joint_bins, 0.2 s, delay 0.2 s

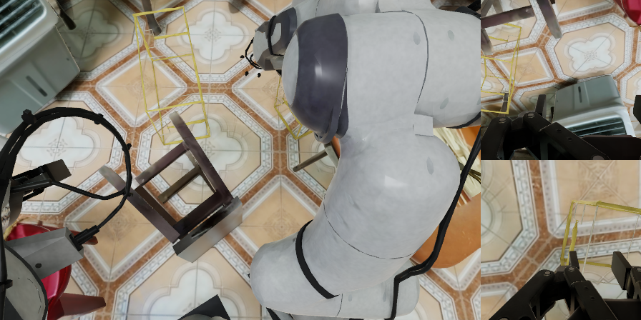R joints -34 20 2 -126 -3 153 142, 497 -461 281, 10 -7 -99, 11 -99 8, 39. L joints 1 -64 7 -160 5 126 5, 353 190 607, 51 0 -86, 4 100 2, 88. Camera 66 -17 1058, 32 -19 -93, -52 -86 0

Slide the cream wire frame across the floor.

131 130 125 128 128 131 136 115 128 128 128 128 128 128 128 255
